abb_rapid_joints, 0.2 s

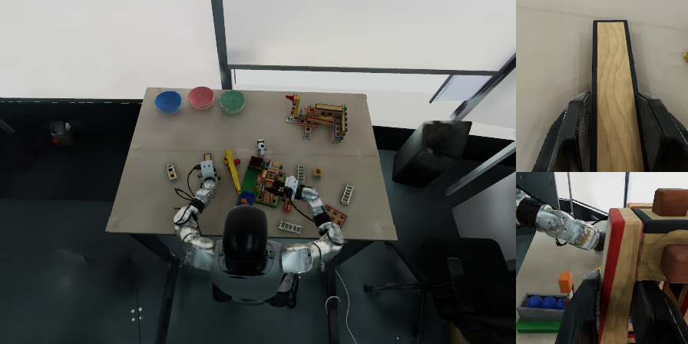R joints -35 -51 36 12 58 -11 57, 304 -57 142, 22 98 0, 98 -22 0, 20. L joints -51 40 -52 33 -77 6 35, 442 208 12, 85 20 -48, 24 -97 1, 31. Camera -180 -18 1139, 48 0 -88, 4 -100 2
T_ROB_R: MoveAbsJ [-35.2,-50.5,35.7,12.3,58.3,-11.4,57.3], vmax, fine, tool0;
T_ROB_R: g_MoveTo 20.1;
T_ROB_L: MoveAbsJ [-50.6,40.0,-52.5,33.5,-77.0,5.7,34.7], vmax, fine, tool0;
T_ROB_L: g_MoveTo 31.4;

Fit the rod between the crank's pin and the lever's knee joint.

T_ROB_R: g_MoveTo 0.0;
T_ROB_L: MoveAbsJ [-50.9,39.8,-52.8,33.6,-77.0,5.7,34.5], vmax, fine, tool0;
T_ROB_L: g_MoveTo 0.0;
